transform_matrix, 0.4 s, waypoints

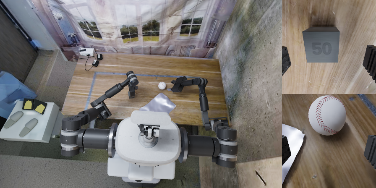R 590 -195 92, 26 60 -76, 90 -42 -3, 80. L 503 149 93, 0 1 -100, -97 -25 0, 80. Camera -172 26 1388, 45 3 -89, 7 -100 0
right matrix: 0.338 0.905 0.259 0.590 0.678 -0.425 0.599 -0.195 0.652 -0.027 -0.757 0.092; gripper: 0.080
left matrix: 0.255 -0.967 0.000 0.503 -0.967 -0.255 0.005 0.149 -0.005 -0.002 -1.000 0.093; gripper: 0.080

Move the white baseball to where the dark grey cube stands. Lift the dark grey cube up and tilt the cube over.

right matrix: 0.267 0.927 0.264 0.593 0.665 -0.376 0.646 -0.176 0.698 0.003 -0.716 0.093
left matrix: 0.257 -0.967 0.002 0.503 -0.967 -0.257 0.004 0.148 -0.003 -0.003 -1.000 0.092
